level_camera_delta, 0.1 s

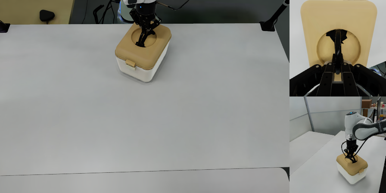R 15 633 592, 0 100 -1, -89 0 45, 11. Camera 852, 2 91 41, 100 -2 0

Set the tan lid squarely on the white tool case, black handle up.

R500503498501499500489
